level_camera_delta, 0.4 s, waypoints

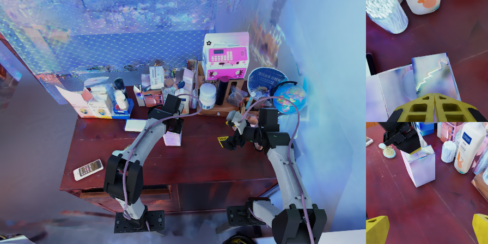R 161 737 396, -75 52 41, 49 1 87, 80. L -50 826 476, 12 90 42, 95 2 -31, 0. Camera 974, -1 86 51, 100 1 0

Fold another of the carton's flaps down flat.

R500500500500500500501 L496509498500503498500
